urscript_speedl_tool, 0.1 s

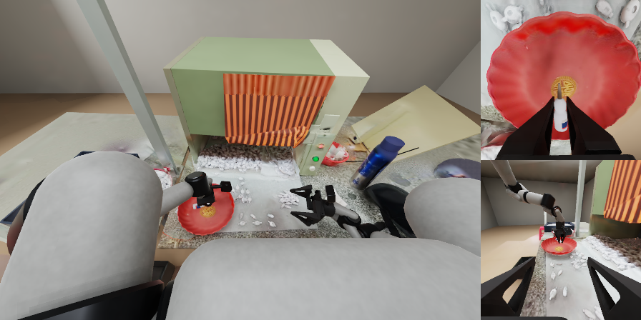R 194 525 298, -98 -8 18, 18 -1 98, 89. L -140 634 354, 3 100 1, 25 0 -97, 20. Base. Camera 699, 0 72 70, 100 0 0

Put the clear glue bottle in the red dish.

speedl(in_tool([0.000, 0.000, 0.000, 0.00, 0.00, 0.00]), a=5) # right
rq_move(1) # right
speedl(in_tool([-0.013, -0.005, 0.048, 0.01, -0.06, -0.08]), a=5) # left
rq_move(228) # left
set_base([0.000, 0.000, 0.00])
